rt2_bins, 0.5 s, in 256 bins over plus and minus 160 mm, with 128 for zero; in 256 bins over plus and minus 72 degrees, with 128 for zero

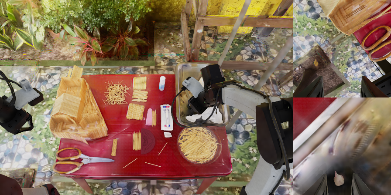R 387 -171 25, 28 30 -91, 71 -70 -1, 29. L 227 390 201, 10 -8 -99, -59 -81 1, 44. Camera -52 14 856, 49 0 -87, 0 -100 0

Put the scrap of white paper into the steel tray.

0 129 129 139 129 125 128 177 128 128 128 128 128 128 140
